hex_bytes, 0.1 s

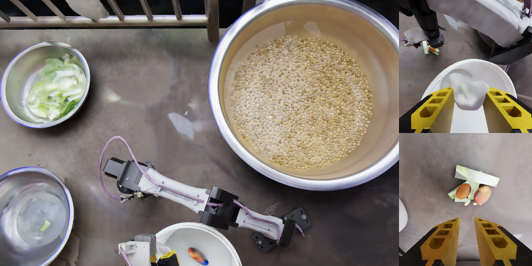R -229 1004 61, -1 100 0, -47 0 88, 25. L -138 748 -131, 29 81 50, 94 -35 2, 41. Camera 1083, -7 97 22, 100 7 0

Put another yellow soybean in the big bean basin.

7E07F389780B7F6785BCC78680B84684078B864944
